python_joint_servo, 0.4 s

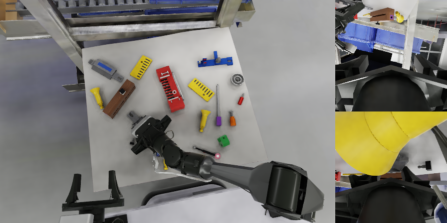R joints 60 121 -77 -88 22 105, 333 139 16, 67 44 -60, -56 83 -2, 45. L joints -6 1 1 2 9 -6, 186 280 131, 99 -11 -9, 10 99 -8, 85. Camera 161 84 750, 27 -6 -96, -19 -98 1
right.servo_j([1.041, 2.119, -1.346, -1.535, 0.385, 1.830])
right.gripper.move(0.045)
left.servo_j([-0.111, 0.021, 0.009, 0.029, 0.154, -0.104])
left.gripper.move(0.085)

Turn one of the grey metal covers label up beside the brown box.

right.servo_j([1.038, 2.112, -1.348, -1.513, 0.380, 1.809])
right.gripper.move(0.000)
left.gripper.move(0.082)
